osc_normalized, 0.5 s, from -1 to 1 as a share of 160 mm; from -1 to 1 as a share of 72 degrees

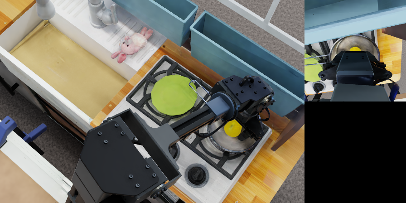R 364 -94 53, 0 0 -100, -19 -98 0, 43. Camera 79 -118 753, 29 24 -93, 64 -77 0

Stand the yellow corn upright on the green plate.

[0.001, 0.002, 0.057, 0.000, 0.002, 0.001, 1.00]
